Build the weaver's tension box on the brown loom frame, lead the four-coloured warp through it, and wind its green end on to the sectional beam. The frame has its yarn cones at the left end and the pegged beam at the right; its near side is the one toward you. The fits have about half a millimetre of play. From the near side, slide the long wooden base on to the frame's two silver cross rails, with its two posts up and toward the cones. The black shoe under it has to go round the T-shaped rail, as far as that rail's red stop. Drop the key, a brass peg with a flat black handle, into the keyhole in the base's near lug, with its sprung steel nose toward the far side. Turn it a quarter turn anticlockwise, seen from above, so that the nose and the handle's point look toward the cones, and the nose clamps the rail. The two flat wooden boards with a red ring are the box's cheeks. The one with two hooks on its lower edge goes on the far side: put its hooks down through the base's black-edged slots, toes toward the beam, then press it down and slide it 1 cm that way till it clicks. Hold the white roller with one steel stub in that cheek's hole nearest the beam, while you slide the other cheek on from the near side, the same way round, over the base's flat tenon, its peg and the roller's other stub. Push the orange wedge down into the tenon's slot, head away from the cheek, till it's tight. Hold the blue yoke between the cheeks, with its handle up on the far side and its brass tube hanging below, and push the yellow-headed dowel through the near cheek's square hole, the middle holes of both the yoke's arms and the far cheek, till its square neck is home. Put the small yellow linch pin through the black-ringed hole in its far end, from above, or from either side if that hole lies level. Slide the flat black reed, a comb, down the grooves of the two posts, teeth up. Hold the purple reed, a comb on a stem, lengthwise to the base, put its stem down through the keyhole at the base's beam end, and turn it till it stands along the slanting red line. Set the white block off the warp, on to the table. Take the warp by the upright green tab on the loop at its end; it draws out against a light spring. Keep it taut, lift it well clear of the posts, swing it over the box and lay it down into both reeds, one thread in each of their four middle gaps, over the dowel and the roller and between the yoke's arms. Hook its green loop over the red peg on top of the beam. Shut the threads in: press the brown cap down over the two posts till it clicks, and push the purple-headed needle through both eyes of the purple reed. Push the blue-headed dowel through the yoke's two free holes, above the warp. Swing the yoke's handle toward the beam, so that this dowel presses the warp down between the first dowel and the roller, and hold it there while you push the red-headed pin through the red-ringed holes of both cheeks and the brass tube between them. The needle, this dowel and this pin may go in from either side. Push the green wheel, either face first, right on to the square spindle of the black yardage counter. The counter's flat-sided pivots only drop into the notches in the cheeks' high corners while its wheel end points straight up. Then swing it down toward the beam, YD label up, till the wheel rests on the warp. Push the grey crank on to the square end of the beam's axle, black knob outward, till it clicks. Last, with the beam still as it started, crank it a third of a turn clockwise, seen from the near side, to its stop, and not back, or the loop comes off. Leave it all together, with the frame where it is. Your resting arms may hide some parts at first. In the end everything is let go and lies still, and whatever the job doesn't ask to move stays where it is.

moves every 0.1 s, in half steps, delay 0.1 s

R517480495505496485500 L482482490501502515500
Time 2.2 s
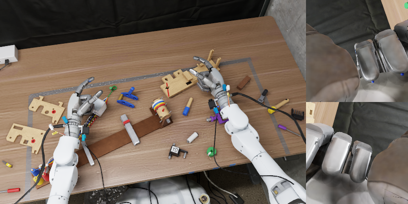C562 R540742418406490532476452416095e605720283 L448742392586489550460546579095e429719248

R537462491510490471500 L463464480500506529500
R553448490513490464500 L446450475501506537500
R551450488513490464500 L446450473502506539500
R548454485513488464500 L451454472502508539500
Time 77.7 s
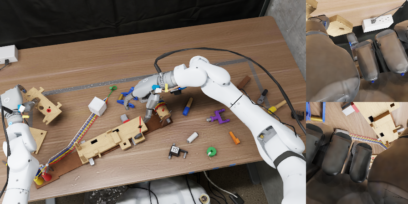C562 R485741368492591460575479437077e587695320 L380749389495589544427466560036e411703245

R447480532492490490500 L541462488498520520490
R449484530492490490500 L548456483497524524490
R463488521493492493500 L539464490498518518490
R485490513 L539470488498516518490
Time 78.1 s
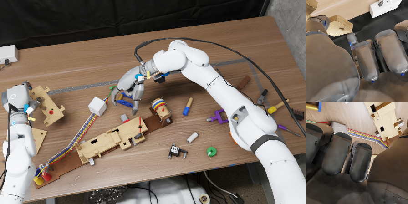C562 R475738372500589455578471444077e568684327 L388741386488589545441457569036e406698240

R500494508 L550464484498520522490
L543470488499518516490
L544472486498518518490
L553468482499522524490
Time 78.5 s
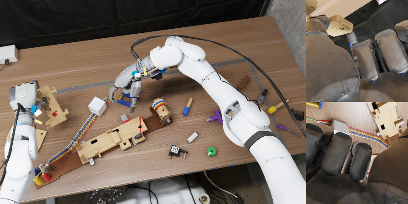C562 R475738373501589455577470444077e564680328 L396736383482587545456452576036e403693236

Re509494504 L547472487498518518490
Re509494504 L548478485498518518490
R505504503 L557474481498520522490
R500502502 L550478486499518516490
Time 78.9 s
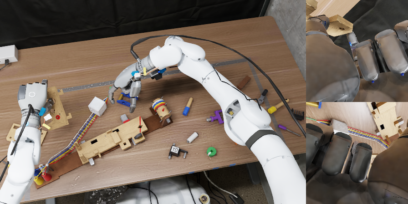C562 R475738373502589455577470444077e564679328 L406731380475585547475447581036e401687233

L552480484498518518490e497492485
L559480481499520524490e499492484
L552482486499516516490
L550488484499518516490
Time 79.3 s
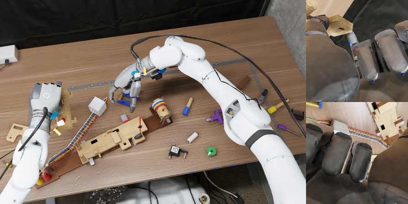C562 R475738373501589455577470444077e564679328 L418727377470581550494446584036e400684231

L559484481500522522490e498492489
L550488484498518518490e504508489
Re510498502 L550492484499516516490
Re512498502 L559492481498522522490
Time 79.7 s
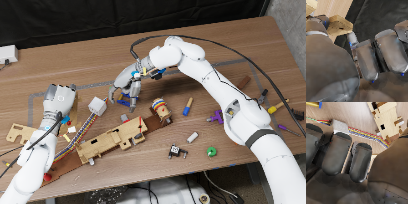C562 R474737373500589454578471444077e564679329 L426726374466577553510447584035e399683229

R504504501 L550494486497518516490
L548498485498518518490e507518495
L558500483499522526490e509526496
L546498487499514514490
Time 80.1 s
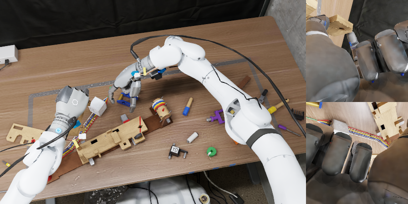C562 R475737373501589455577470444077e564678329 L438726370462573557531452582035e399683229

L543500488499516514490
L554506484499522524490
L567514481498528528490e506516511
L565518483498528528490e508526512
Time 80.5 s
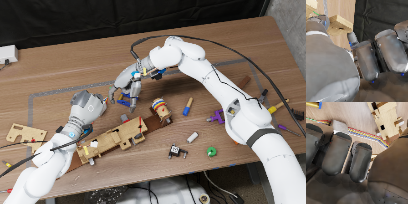C562 R475738373501589455577470444077e565678329 L448728367459567562550459577035e400684231

L556522485499526526490
L554524486498526528490
L549534488496528528490
L547538489496528528490
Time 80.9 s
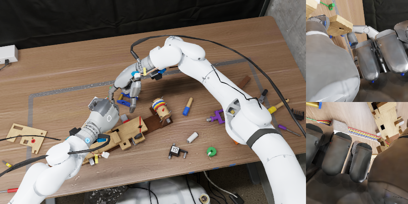C562 R475738373501589455577470444077e565678329 L458735364459560569570473566035e401687234

L536544493498528528490e511526525
L532550494499528526490e514528523
L521554496497524524490
L515550499498520520490
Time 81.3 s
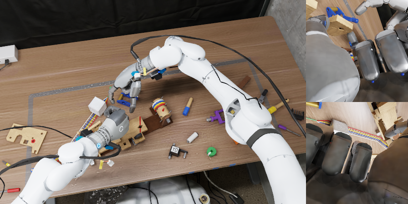C562 R475738373501589455577470444077e565678329 L464745362461553576585490551035e402691238

L510540500499516516490
L506522499498508508490
L504518501
L502518502500502502490
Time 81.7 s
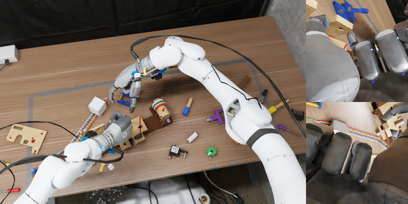C562 R475738373501589455577470444077e565678329 L465751362463550578589496545035e403693241

Re509496504 L502522500
Re509496504 L502518500
R505504503 L500514502
L502514500
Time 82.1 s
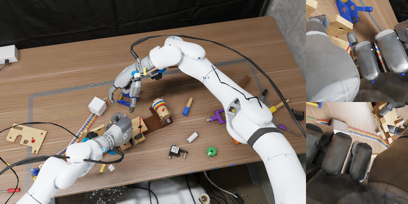C562 R475738374502589455577470444077e565677329 L465755362463550578590497544035e404694241

L502516500500502502490
L502516498
L500508500
hold
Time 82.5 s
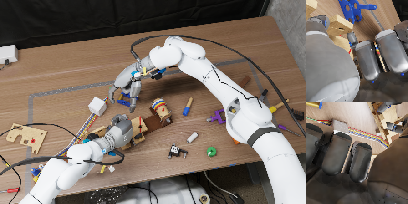C562 R475738373501589455577470444077e565677329 L465758362463550578590498544035e405695241

hold
hold
L502504500
L502508500501500496490
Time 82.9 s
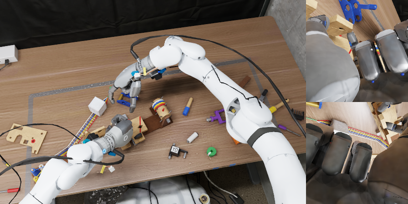C562 R475738373501589455577470444077e565677329 L465758362463550578590498544035e405695241

L502506498
L498506498
hold
hold
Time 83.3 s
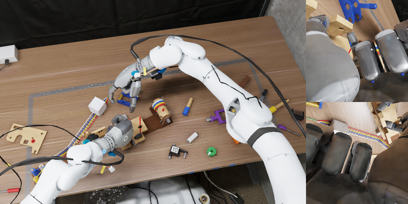C562 R475738373501589455577470444077e565677329 L465759362464551578590496544035e405695241

hold
hold
L498502498
L498502498
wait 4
L498500498
hold
hold
hold
